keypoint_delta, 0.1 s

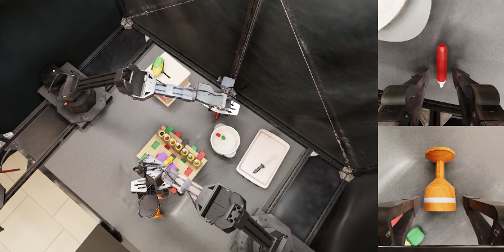R -137 1079 36, 6 87 -49, -99 -1 -13, 59. L 123 1095 405, 8 97 24, -95 0 31, 33. Camera 1107, -1 96 29, 100 1 0

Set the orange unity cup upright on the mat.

R501502499506500500497501499 L500500500496500501504500499
